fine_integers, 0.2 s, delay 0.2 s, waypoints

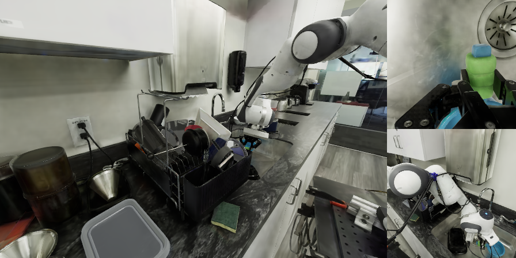R 522 -424 -61, 16 -2 -99, 96 24 15, 34. Camera 305 480 402, 54 -77 -34, -82 -58 -1
52178,-42432,-6105,18489,23579,1288,3358

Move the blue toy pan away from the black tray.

47200,-44242,-5914,11794,28240,2366,5
